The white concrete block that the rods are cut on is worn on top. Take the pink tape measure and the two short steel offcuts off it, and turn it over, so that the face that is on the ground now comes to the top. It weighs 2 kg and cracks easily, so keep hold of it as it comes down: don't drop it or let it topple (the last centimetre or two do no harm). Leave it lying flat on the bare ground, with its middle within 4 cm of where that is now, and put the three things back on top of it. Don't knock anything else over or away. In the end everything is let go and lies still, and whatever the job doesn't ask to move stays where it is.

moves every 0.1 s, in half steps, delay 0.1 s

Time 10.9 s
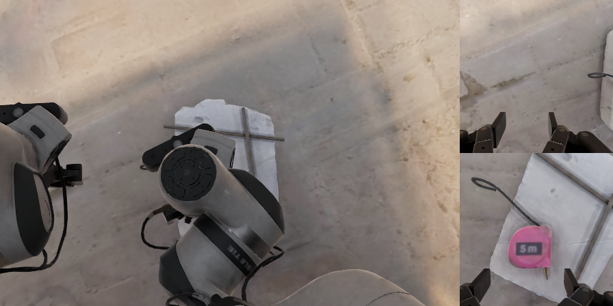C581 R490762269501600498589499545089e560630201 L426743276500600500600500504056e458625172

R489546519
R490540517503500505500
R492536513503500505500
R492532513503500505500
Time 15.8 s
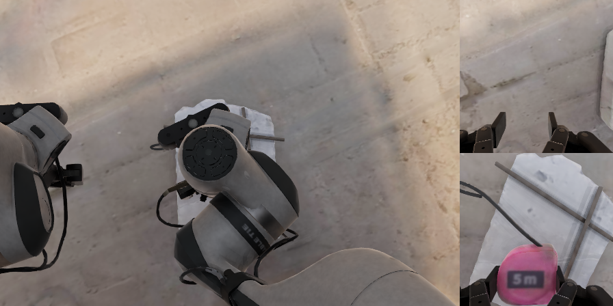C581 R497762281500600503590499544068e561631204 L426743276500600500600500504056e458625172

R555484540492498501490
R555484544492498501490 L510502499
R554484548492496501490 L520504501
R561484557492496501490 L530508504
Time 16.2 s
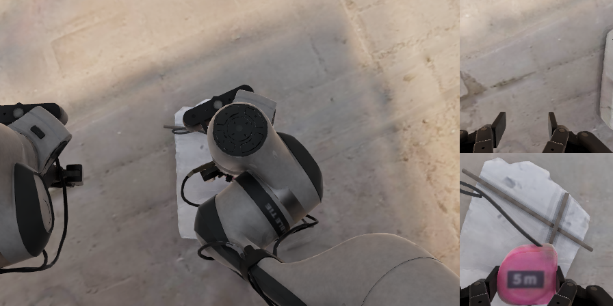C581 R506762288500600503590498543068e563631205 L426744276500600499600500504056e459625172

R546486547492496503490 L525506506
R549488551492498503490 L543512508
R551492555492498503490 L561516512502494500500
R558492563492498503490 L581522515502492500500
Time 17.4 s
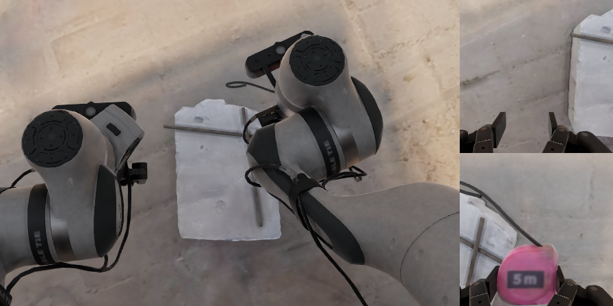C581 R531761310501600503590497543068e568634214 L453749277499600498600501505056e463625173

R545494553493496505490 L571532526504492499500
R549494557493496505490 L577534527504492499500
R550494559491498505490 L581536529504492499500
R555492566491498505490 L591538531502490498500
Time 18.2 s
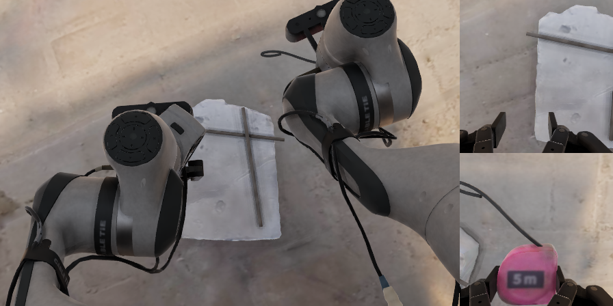C581 R547762325502600503591497542068e571639222 L474755278500600498600501507056e466626178

R540504550493496505490 L576530537502492500500
R534520545493496505490 L580532537502492498500
R529534540493496507490 L581534539502492498500
R529548540493496507490 L591536541502492500500
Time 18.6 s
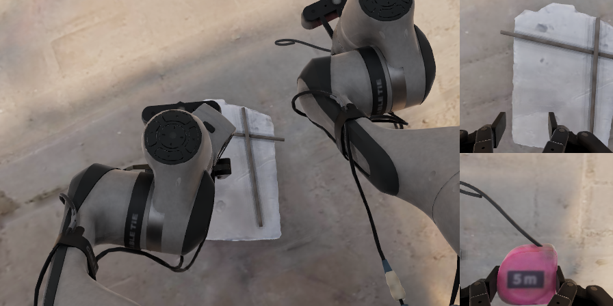C581 R553764330502600503591497542068e573642225 L484757279500600498600501509056e467627181

R521540535493498507490 L575532539502492500500
R519552535495498507490 L581536539504492501500
R515564534497498508490 L585538540504492499500
R513574534499496508490 L592540539504492499500
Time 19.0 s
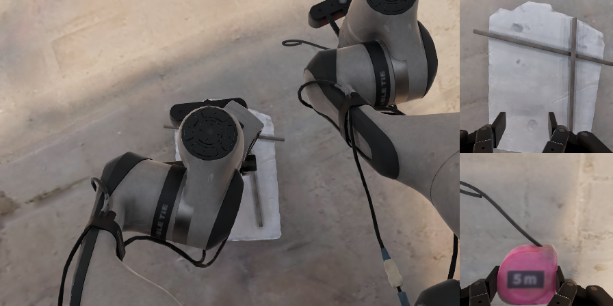C581 R558773333503600500591498542068e573647231 L496761281499600498599501510056e470629186

R509578534499496508490 L586548536502492498500
R508574531499496506490 L572552534502492498500
R506560531499498506490 L558552534502494498500
R504542529499498506490 L542544532502494498500
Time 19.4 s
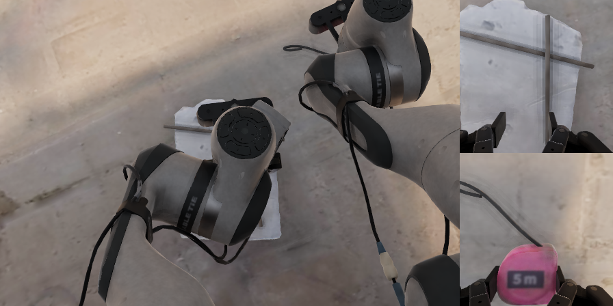C581 R559785334502600499590498543068e573652236 L506765282499600498599501511056e472631190

R504530527501498506490 L530542530502494500500
R503522525501498506490 L522540527502494500500
R503520523501498506490 L519540527504494499500
R503518521499496506490 L519540525504494499500
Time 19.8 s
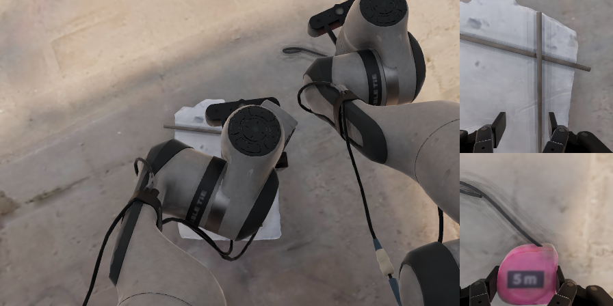C581 R559790335502600499591498542068e573656239 L508769283499600498599501512056e472633194

R503516519499496506490 L517538525504494499500
R503516521501498506490 L515538522
R503516521501498506490 L515536522
R503514519501498506490 L513534522
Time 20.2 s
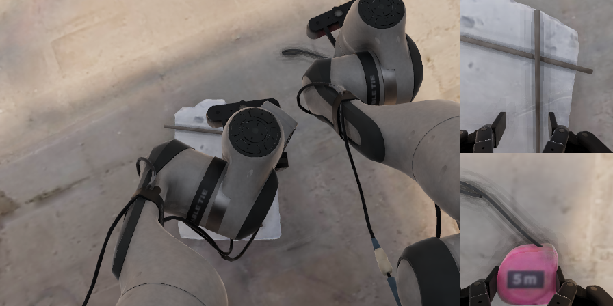C581 R559792335502600499590499543068e573657240 L508772283500600498599501512056e473635196

R503508519 L513528522
R503504519 L513522522
R503500519 L511518522
R503500519 L511516522
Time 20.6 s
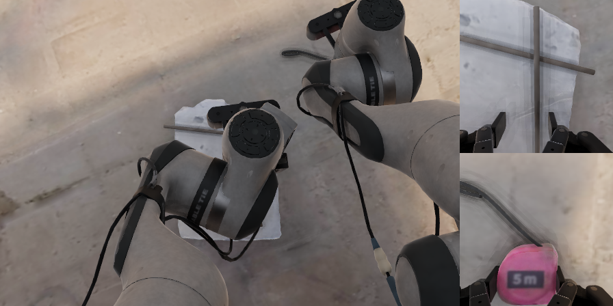C581 R559793335502600500590499543068e573658241 L508774284500600498599500512056e473635197

R503500519 L509514519
R503500519 L508514517
R503500519 L508512515
R502500516 L508512515
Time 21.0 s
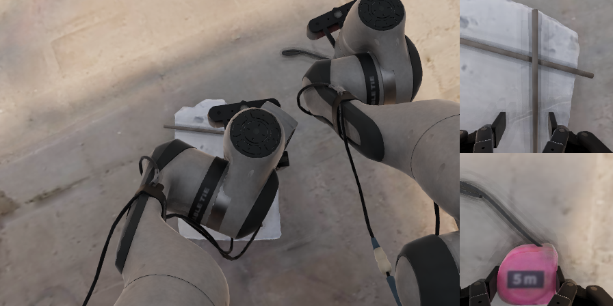C581 R559793336501600500590499543068e573658241 L509775284500600498599500513056e473636198

R501500510 L508510515
R497500504 L508510515
R494500499 L506510515
R493500495 L506512513
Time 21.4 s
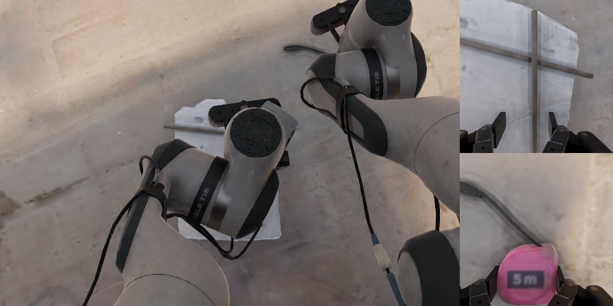C581 R560793338500600501590500543068e574659242 L509774284500600499599500513056e473636198

R493500495 L506512513
R493500495 L506512513
R493500495 L506512513
R493500495 L506510513
R493500495 L507510511
R495500493 L505508509
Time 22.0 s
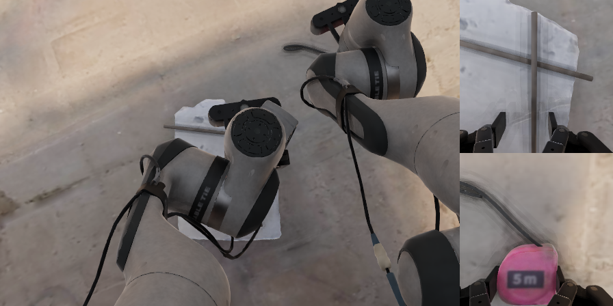C581 R560793338500600501590500543068e574659242 L509775285500600499599500514056e473636198

R497500494 L503504506
R499500494 L501502506
R499500494 L501502504
R499500494 L501502504
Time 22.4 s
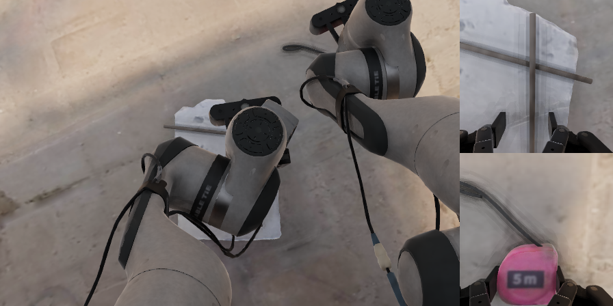C581 R560793338499600501590501544068e574660242 L509776286500600499599500514056e474637199

R499500494
R499500494
R499500494
R499500494
R499500494
R501500494
R501500496
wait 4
R500500498498500500516 L500498500500500500460
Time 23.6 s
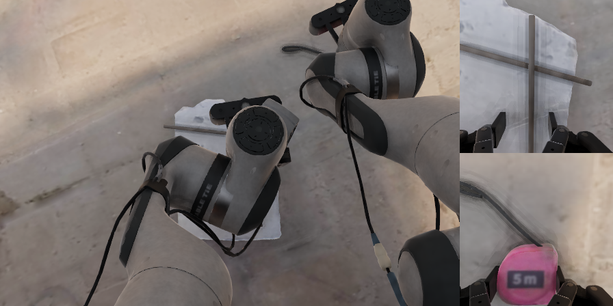C581 R559793338499600500590501544068e574660242 L510776286500600500599500514056e474637199

R500500498498500500516 L500498500500500500460
R500500498500500500516 L500498500500500500460
R502498502502500498509 L500500498500500500460
R503498505 L500500498500500500469
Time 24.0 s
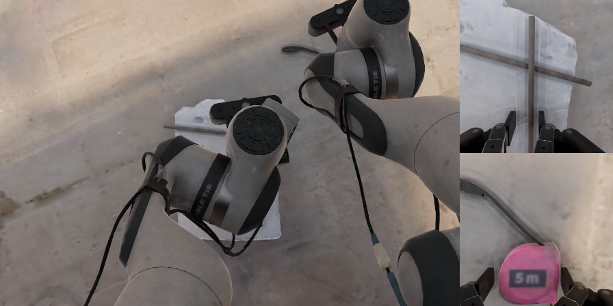C581 R559794337499600499590502544084e574660242 L510776286500600500599500514021e474637199

R505498505 L500500498500500500479
R505498505 L498500498500500500489
R505498505 L498500498500500500494
R505498505 L498500498500500500494
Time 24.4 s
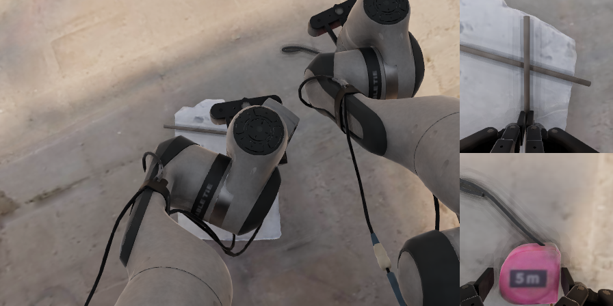C581 R559794337499600499590501544083e574660242 L510776286500600500599500514007e474637199

R505498505 L498500498500500500494
R505498505
R505498505
R503498505
R501498504
R500484502 L498482498
R500468500 L498466498
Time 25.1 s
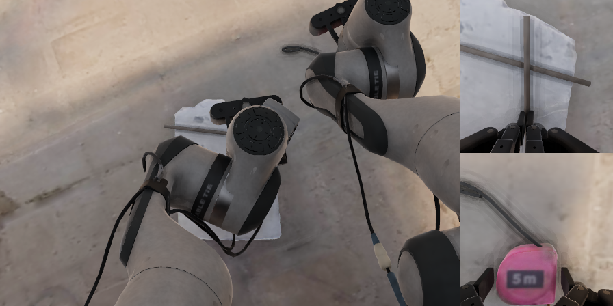C581 R559793338499600500590501544083e574659241 L510776286500600500599500514007e474637199

R495432495500494500500 L482440496500504500494
R491400491498488500500 L465414493498506500494
R483386479496480499500 L437418487498508502494
R474382468494472499500 L414432480496508499494
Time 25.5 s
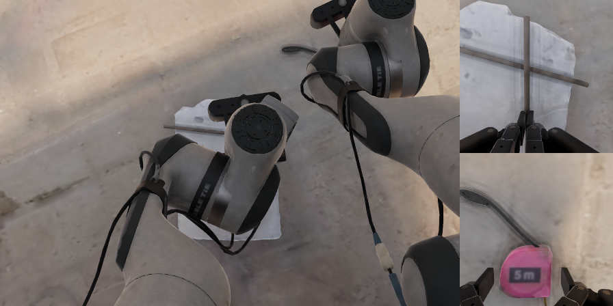C581 R559786340499600502589500545083e574656239 L508771287499600501599501514007e473635197

R471392462494468499500 L407452473496508497494
R464416453494466497500 L402472466494508497494
R459436448494464497500 L402482462494506497494
R455450445494464497500 L404484463495506495494
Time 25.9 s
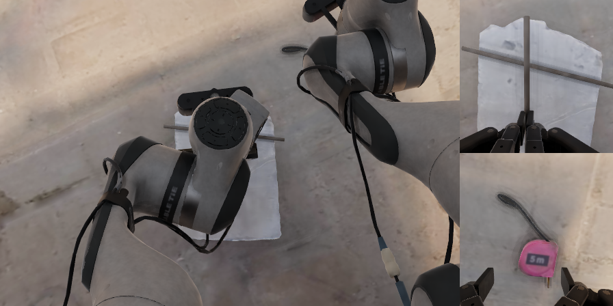C581 R553769338499600502581500558083e574648233 L492766287498600501599502511007e469632192

R464466451494472497500 L430484466497506495494
R457478448494472497500 L432482468499506496494
R447488444494468497500 L429482470499506496494
R436494439494464497500 L419482473499506494494
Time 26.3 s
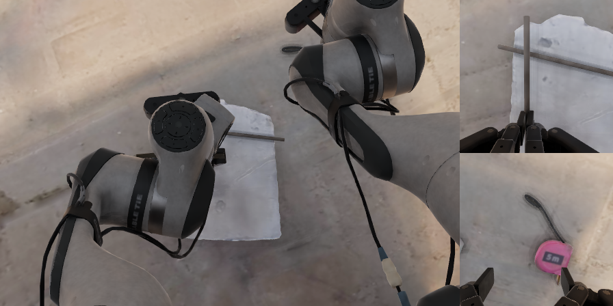C581 R546765333499600501573500568083e572645229 L480766285497600499599503510007e466631189

R447494448496470497500 L433484477499506494494
R445494448496470497500 L429484476501506494494
R443494448498470498500 L429486476501506494494
R435496447498466500500 L421486475501506494494
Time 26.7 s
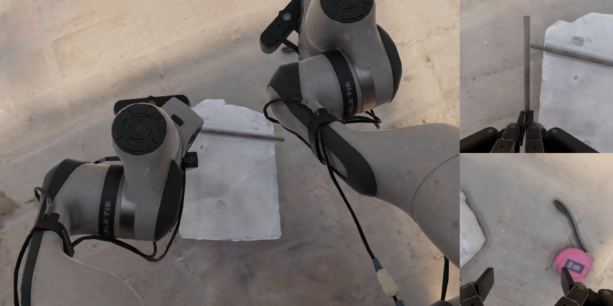C581 R536766326499600500563501578083e570643227 L467765283497600499600503509007e464630187

R446496454498472500500 L437486477501506494494
R444496456500470500500 L432486479501506494494
R440496455500468498500 L430486478503506494494
R432498452502464498500 L422486479503506494494
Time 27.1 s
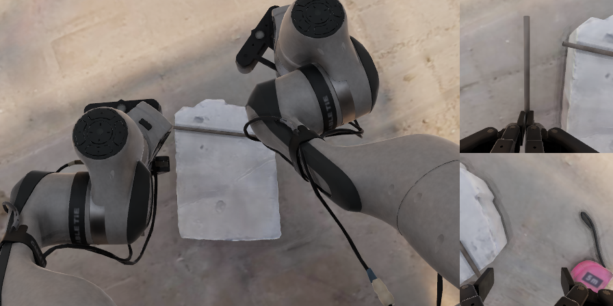C581 R527766320499600498552502585083e568642225 L455765282497600498600503507007e461629186

R443496460502472498500 L438486479503506494494
R439496457502470500500 L442498480501504494494
R438496455502468500500 L448512483501506494494
R430498452500464500500 L444524482501506494494
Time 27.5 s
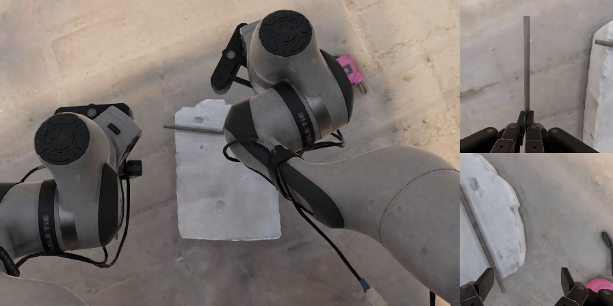C581 R517766315500600499540501592083e565641223 L444766280497600498600503506007e459629186

R424500449500462500500 L449548487501504494494
R422502449502462500500 L457572490501504494494
R426502451502464500500 L467586493501504494494
R441512462502470498500 L478592495501504494494
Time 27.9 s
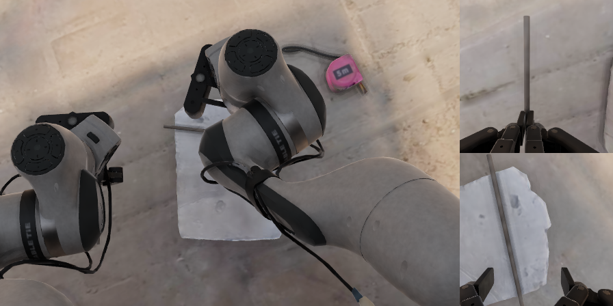C581 R506766308500600498526502597083e563641222 L436772278497600499600503506007e457631189

R457518472502476498500 L486586498501504494494
R470522482500480500500 L490572501
R479522489500484500500 L494552501
R486528496500488502500 L495540503
